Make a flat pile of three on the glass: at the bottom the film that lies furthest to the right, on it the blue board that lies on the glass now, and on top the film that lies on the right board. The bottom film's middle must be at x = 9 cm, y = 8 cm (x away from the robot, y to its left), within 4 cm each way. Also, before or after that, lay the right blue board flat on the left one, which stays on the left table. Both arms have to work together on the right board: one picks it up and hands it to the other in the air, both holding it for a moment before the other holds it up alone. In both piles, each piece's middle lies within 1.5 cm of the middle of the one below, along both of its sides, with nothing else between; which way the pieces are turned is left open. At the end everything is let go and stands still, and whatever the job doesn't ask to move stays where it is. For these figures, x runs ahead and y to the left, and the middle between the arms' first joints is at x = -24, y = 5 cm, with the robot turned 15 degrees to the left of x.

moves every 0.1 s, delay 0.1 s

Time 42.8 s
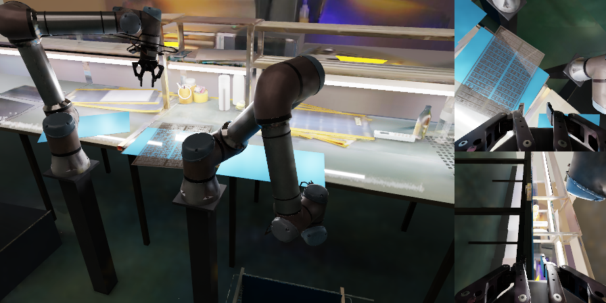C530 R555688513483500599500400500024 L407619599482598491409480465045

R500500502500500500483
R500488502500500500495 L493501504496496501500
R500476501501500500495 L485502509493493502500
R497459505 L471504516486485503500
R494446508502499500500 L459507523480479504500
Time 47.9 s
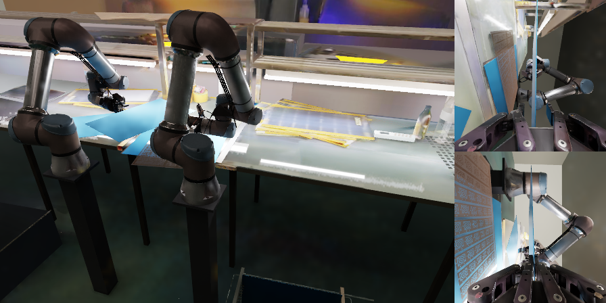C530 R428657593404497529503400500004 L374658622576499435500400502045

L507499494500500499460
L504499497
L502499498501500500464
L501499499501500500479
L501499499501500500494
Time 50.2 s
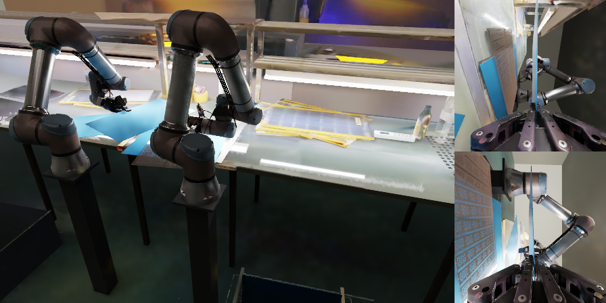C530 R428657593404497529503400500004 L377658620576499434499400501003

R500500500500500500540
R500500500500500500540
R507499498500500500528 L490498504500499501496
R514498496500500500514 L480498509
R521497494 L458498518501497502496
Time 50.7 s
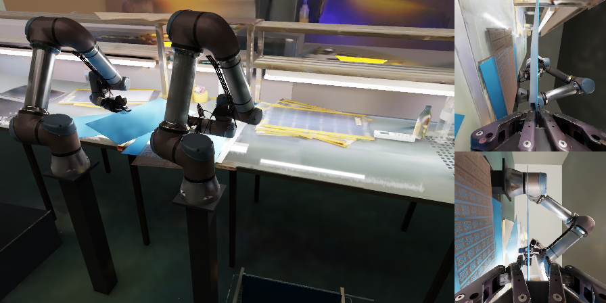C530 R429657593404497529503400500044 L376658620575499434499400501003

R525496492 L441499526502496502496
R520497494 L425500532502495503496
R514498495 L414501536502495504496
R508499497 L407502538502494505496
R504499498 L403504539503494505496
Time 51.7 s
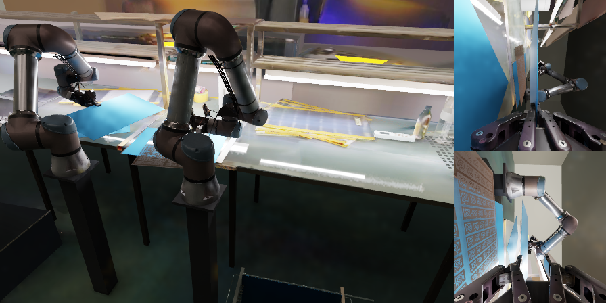C530 R435656591404497529503400500045 L329659640582508443507400496003

L398511533504491507496
L400512531504491507496
L403513529504490507496
L416512524503492506496
L429511520503493505496
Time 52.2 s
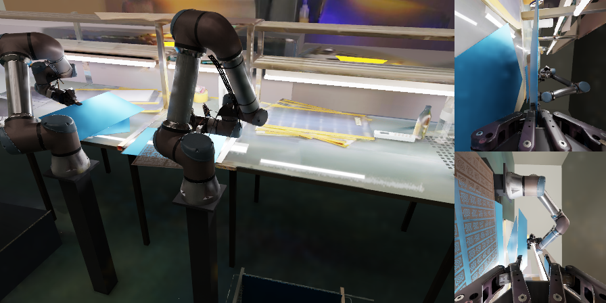C530 R435656591404497529503400500045 L300662651586517452515401492003

L451508513502495503496
L469505508501497502496
L483503504
L491502501
L496501500
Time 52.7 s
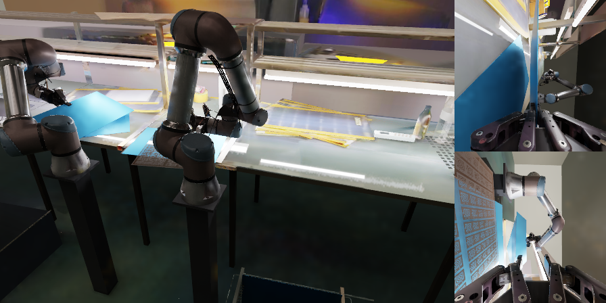C530 R435656591404497529503400500045 L285664655588521457519402491003

L498501500
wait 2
L499507499
L500514499
L500521499
L500527498
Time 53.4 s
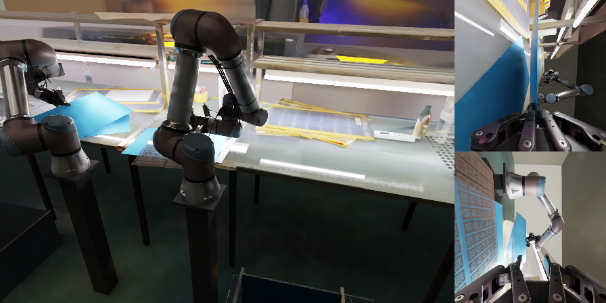C530 R435656591404497529503400500045 L285666655588521457519402491003

L501528498
L501527499
L501521499502500504531
L501515499504500509531
L502513498508500517531
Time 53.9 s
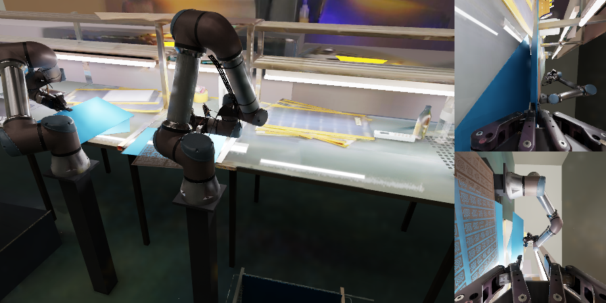C530 R435656591404497529503400500045 L285673655588522457520402491004

L503510498511500523531
L501514499513500527523
L499520501514500529508
L486518507512500524500
L474514513510500519500
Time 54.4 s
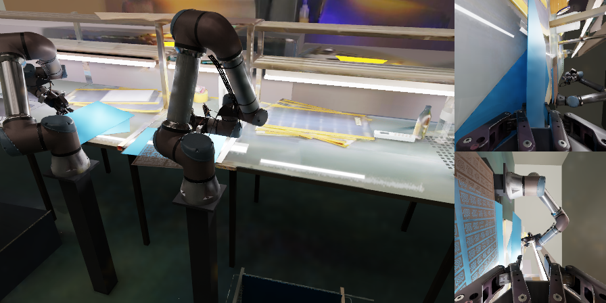C530 R435656591404497529503400500045 L285678654580545460541411481035

L464500518507499512500
L458486521504499507500
L458460520502499504500
L462439518
L469434514
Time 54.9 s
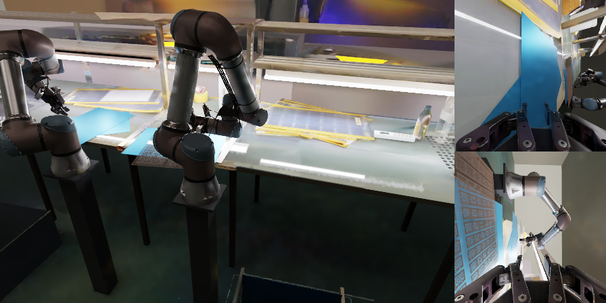C530 R435656591404497529503400500045 L275676659573558464552419475035

L474435511
L483452507
L489468504
L494482502
L497491501
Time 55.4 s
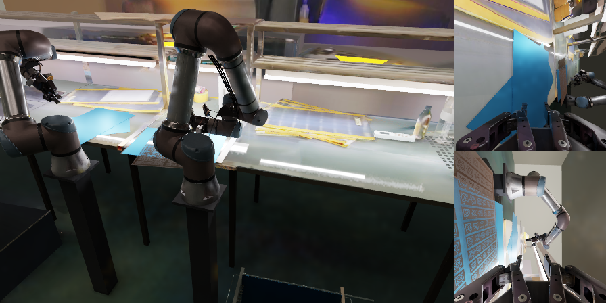C530 R435656591404497529503400500045 L268659663573558464553419475035

L498495500
L499497500
hold
hold
hold
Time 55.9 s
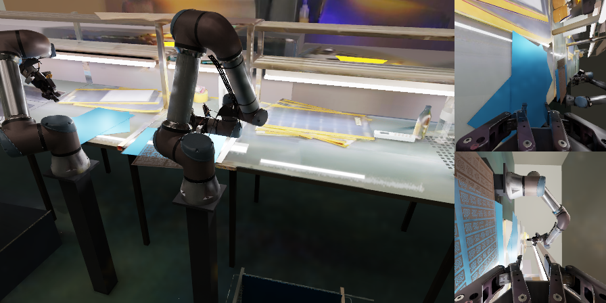C530 R435656591404497529503400500045 L268658663573558464553419475035

hold
L500502500
L500502500
L500502500
hold
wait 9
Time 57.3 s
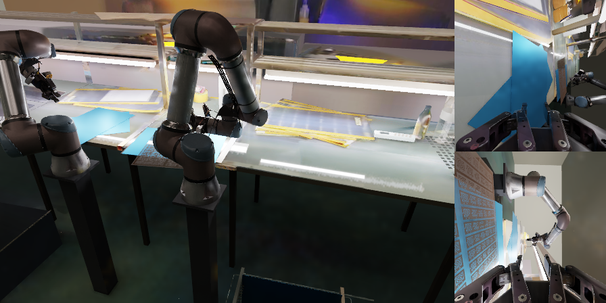C530 R435656591404497529503400500045 L268658663573558464553419475035

hold
hold
hold
hold
hold
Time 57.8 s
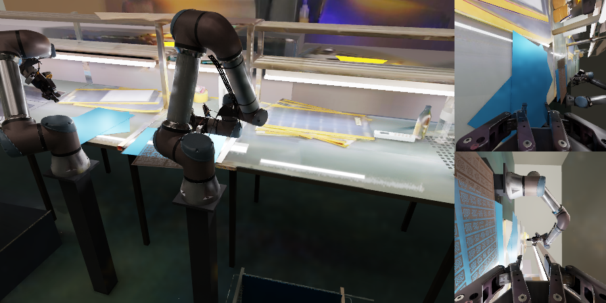C530 R435656591404497529503400500045 L268658663573558464553419475035

done
